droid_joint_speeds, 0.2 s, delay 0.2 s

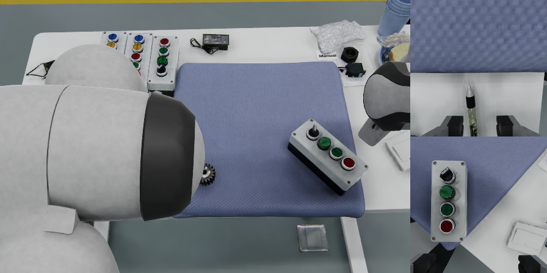R joints -10 -3 8 -143 1 140 4, 463 -263 221, 0 0 -100, 62 -78 0, 77. L joints -12 24 11 -145 22 169 111, 442 233 38, 2 14 -99, -100 1 -2, 30. Camera 37 116 901, 52 -2 -86, -3 -100 0

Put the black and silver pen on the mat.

[0.00, 0.00, 0.00, 0.00, 0.00, 0.00, 0.00, 0.00, -0.01, 0.09, 0.02, 0.04, 0.02, 0.04, -0.02, 0.61]
